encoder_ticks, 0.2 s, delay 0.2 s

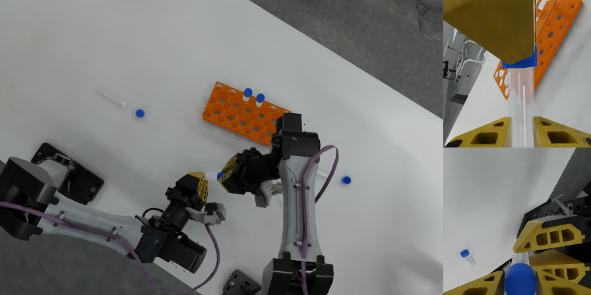R joints 28 116 93 -89 -50 109, 220 -53 151, -57 56 -60, -79 -18 59, 21. L joints -84 104 63 -37 -68 -17, 187 -9 131, 93 1 -37, -31 -52 -80, 13. Camera 211 -50 971, 8 5 -100, 55 -84 0
2363,3364,3104,1030,1483,3286,21,1091,3227,2770,1626,1276,1852,13

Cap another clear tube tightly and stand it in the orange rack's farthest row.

2363,3366,3107,1026,1491,3289,10,1092,3223,2765,1627,1284,1861,46
